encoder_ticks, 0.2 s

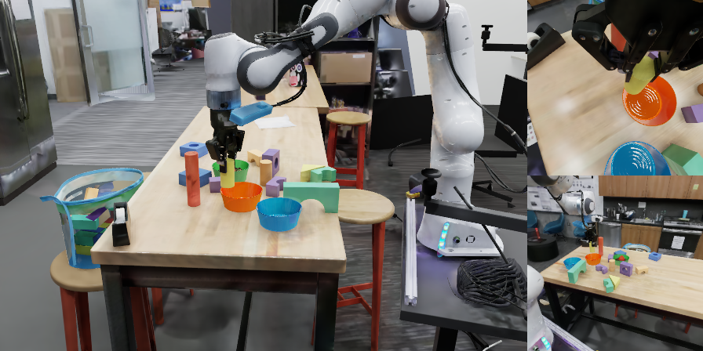R joints 0 11 14 -111 -5 122 37, 583 134 127, -2 -2 -100, -35 -94 2, 32. Camera 202 1276 569, 22 -91 -36, -97 -24 0
2045,2178,2211,790,1991,3437,2465,32

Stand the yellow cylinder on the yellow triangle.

1994,2046,2179,626,2040,3484,2376,0
